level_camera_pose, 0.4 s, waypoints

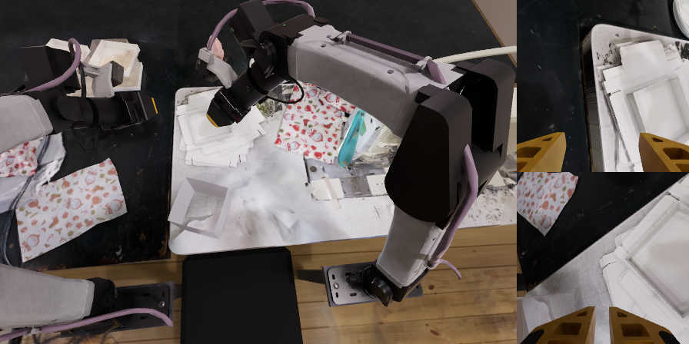R -73 430 303, -68 73 -11, 34 44 83, 7. L -252 480 351, 39 71 58, 88 -47 -2, 48. Camera 572, 4 92 38, 100 -5 0
R482608326432573489534544583007 L437620338539571558588453498048

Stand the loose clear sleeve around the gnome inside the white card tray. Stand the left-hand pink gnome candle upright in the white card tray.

R480605298442581512527505596025 L411624336485565574597495523082
